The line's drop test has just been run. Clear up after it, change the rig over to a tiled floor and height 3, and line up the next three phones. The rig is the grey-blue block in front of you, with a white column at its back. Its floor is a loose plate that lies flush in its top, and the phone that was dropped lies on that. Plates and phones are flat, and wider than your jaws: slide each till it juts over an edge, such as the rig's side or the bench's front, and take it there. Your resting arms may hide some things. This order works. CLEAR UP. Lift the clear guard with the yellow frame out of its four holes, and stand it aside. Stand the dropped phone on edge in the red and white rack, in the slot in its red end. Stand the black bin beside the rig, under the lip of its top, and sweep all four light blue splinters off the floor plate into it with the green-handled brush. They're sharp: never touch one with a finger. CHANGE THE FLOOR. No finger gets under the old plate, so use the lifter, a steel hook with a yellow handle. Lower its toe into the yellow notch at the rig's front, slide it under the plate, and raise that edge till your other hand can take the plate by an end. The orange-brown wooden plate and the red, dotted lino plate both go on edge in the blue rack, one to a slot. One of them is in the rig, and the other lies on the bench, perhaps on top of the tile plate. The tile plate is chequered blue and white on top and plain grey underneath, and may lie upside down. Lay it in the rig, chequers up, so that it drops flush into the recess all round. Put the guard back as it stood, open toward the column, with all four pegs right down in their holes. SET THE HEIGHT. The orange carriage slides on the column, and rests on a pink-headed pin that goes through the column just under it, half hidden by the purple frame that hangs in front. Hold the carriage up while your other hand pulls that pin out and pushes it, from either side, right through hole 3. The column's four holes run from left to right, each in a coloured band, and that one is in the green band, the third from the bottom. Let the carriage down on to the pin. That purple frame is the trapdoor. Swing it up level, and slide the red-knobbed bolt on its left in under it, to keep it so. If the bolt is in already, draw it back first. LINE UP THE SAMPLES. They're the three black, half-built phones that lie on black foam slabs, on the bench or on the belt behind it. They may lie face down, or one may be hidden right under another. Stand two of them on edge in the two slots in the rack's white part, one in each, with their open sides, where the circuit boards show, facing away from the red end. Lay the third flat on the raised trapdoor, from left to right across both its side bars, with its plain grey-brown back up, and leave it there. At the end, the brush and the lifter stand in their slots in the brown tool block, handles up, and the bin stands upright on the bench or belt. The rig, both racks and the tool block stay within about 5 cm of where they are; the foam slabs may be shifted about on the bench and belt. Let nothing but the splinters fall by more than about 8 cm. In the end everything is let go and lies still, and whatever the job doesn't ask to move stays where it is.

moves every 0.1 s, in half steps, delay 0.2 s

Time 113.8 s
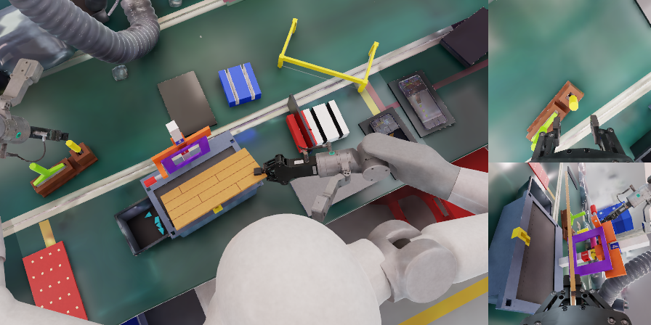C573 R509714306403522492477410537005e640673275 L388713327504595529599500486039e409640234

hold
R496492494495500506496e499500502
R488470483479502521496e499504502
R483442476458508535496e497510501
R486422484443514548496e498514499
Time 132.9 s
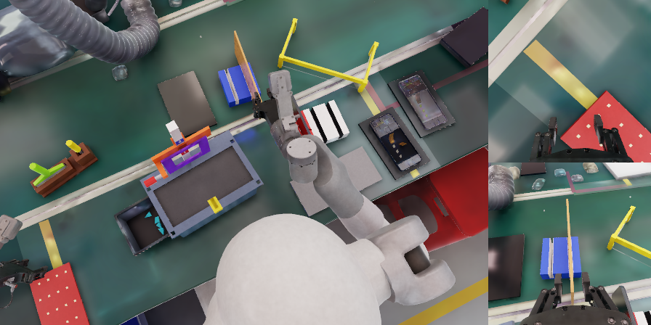C573 R514718360472548583595500532026e586732269 L369748252515596524595493470049e407664176

L518504504507492481500e499512502
L517504502505490480500e499516502
L517504502505490480500e500518500
L517504497506488478500e501520498
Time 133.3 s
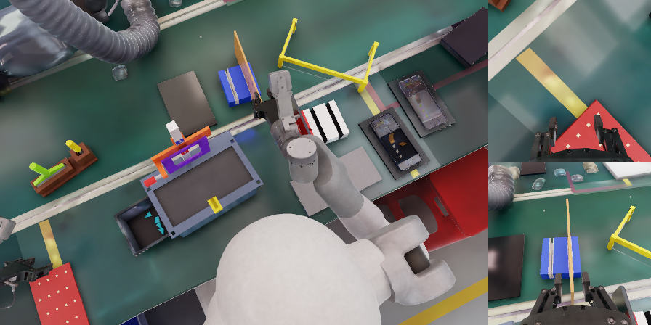C573 R514718360472548583595500532026e586732269 L373748254525592530595482475049e407665177

L515504496508488479500e503520495
L512504493508488479500e504520493
L512504490505488480500e505518494
L508504488507486481500e504514491
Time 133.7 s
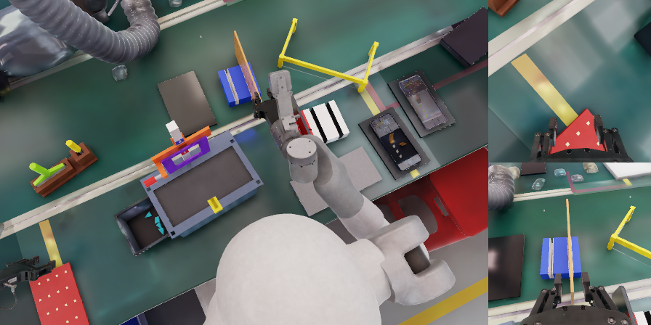C573 R514718360472548583595500532026e586732269 L376747255535586538594470481049e407667177

L503498488508486484500e504510491
L501498485505488485500e504508491
L498498486505488485500e504508493
L496496489506488487500e504506491
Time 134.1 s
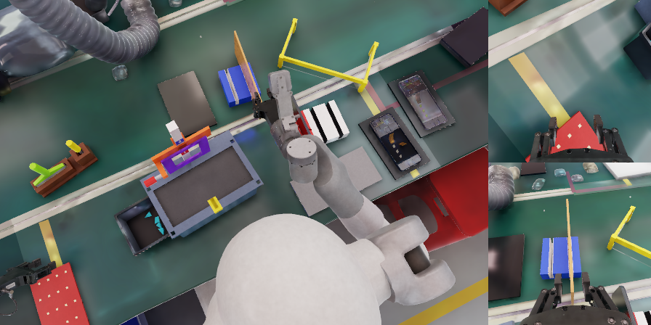C573 R514718360472548583595500532026e586732269 L377746253541578546591460487049e408670175

L495494488506490492500e504504491
L496496489504492493500e504502491
L498498490503494495500e503502495
L498500495e502502496
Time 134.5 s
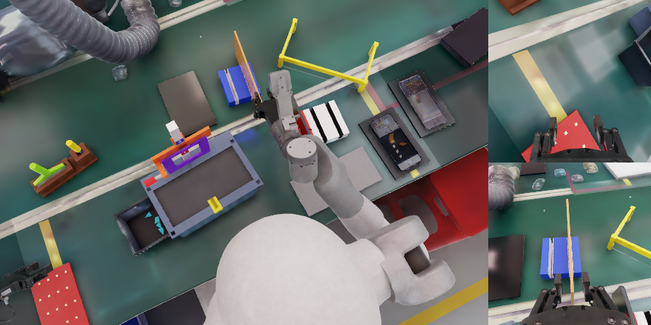C573 R514718360472548583595500532026e586732269 L376744251543573553588454492049e409671174

L500502496e501502498
hold
hold
hold
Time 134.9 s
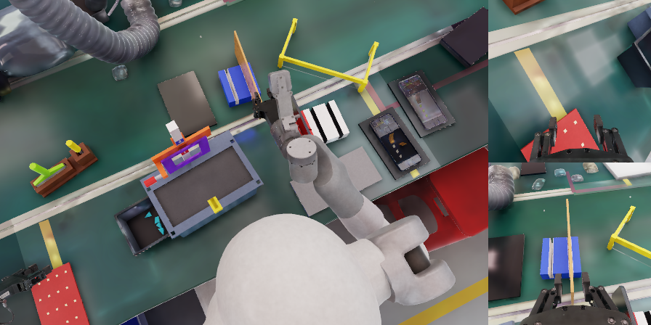C573 R514718360472548583595500532026e586732269 L375744251543572554588453493049e409671173

hold
L513506502503498495500e504508497
L541516511513494482500e511530486
L574524516526488466500e527556471
L594524508534478452500e547574454
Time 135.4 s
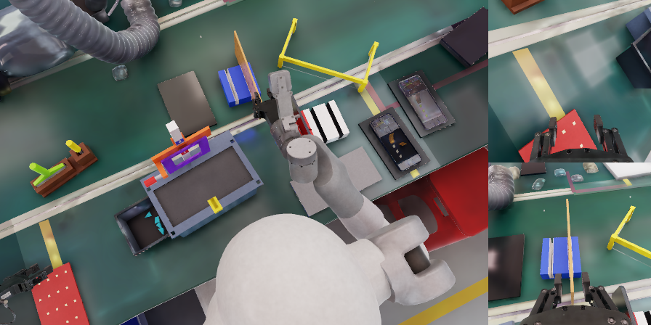C573 R514718360472548583595500532026e586732269 L377744251545569557586450493049e410673172

L591510491540466446500e572576435
L568496462539454448500e595566419
L537482429538446454500e614546413
L509468400534440463500e624522414
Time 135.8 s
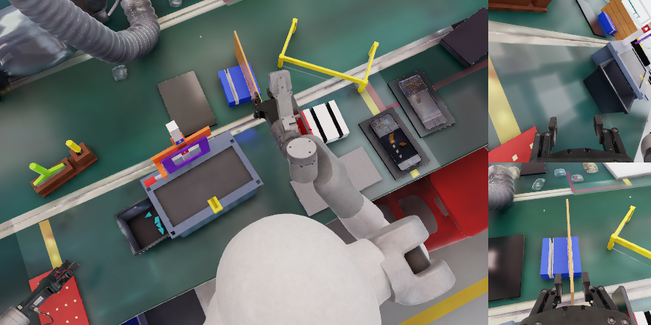C573 R514718360472548583595500532026e586732269 L394746252549535580567426491049e421686162

L488460378527438471500e625498421
L478458376518444482500e612480434
L479462392511458492500e589474454
L488472429506474496500e555480473
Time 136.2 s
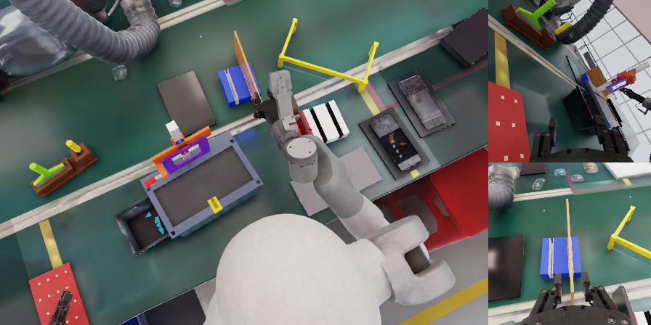C573 R514718360472548583595500532026e586732269 L395739233516505599550413496049e444690147

L494488471503490499500e522490491
L500498496
hold
hold
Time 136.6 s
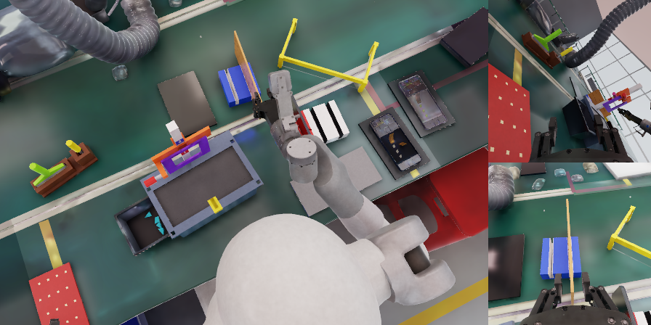C573 R514718360472548583595500532026e586732269 L392734221500500600547412500049e455687141

hold
L504506487501494494500e513498495
L517522452505476476500e546494487
L537542407511454454500e588484479
L553556372514440444500e615474478
L564556360514436444500e620468487
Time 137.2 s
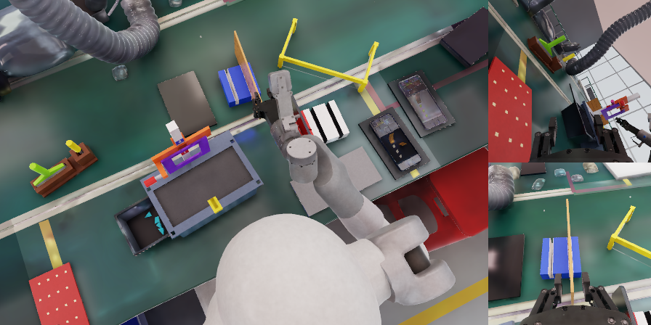C573 R514718360472548583595500532026e586732269 L394736214488497599537407502049e461686140

L563546375511442454500e606466496
L547528416507460472500e571474501
L522510464503484488500e529488501
L505502494
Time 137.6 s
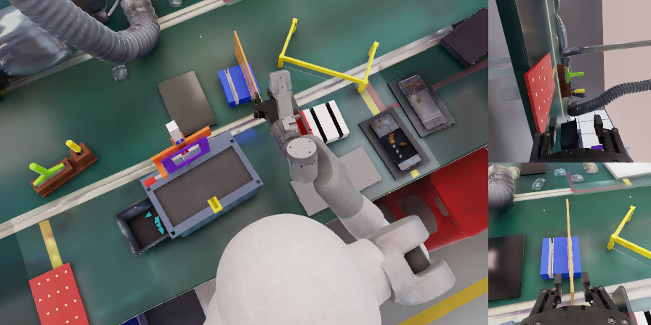C573 R514718360472548583595500532026e586732269 L405746189448499585503400501049e481681138

hold
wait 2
L489526513e493526505
L472574540e475574519
L467586553e470586525
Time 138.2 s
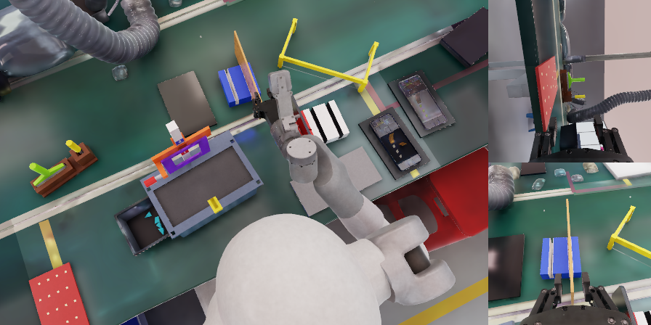C573 R514718360472548583595500532026e586732269 L406747187444500583500400500049e484681138

L481546535e481550515
L495512511
hold
hold
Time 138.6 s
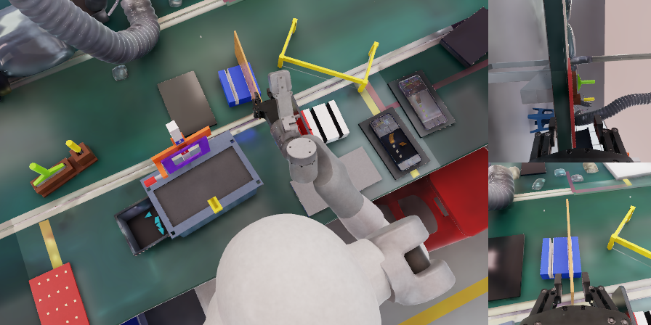C573 R514718360472548583595500532026e586732269 L401759194444500583500400500049e480692141

hold
L492502512e497504501
L477502533e492510503
L473496542e491512505
L483494525e495506502
L495496506
